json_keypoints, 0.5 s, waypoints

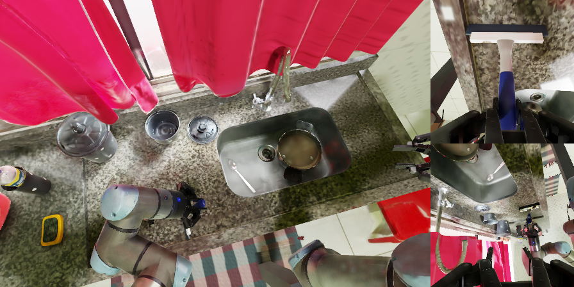R 354 -512 356, 39 82 -41, -89 45 5, 45. L 395 4 149, -4 -54 -84, 100 0 -5, 26. Camera 289 -16 919, 36 -9 -93, -25 -97 0
{"right": {"points": [307.3, -611.3, 405.4, 383.1, -526.8, 354.8, 325.2, -497.9, 357.8]}, "left": {"points": [400.0, 69.4, 249.7, 417.9, 4.3, 147.8, 371.6, 4.3, 150.2]}}

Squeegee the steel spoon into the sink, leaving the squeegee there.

{"right": {"points": [307.2, -611.2, 405.4, 382.9, -526.6, 354.8, 325.1, -497.8, 357.8]}, "left": {"points": [400.1, 34.9, 248.7, 404.8, -31.3, 148.3, 384.8, -31.3, 149.3]}}
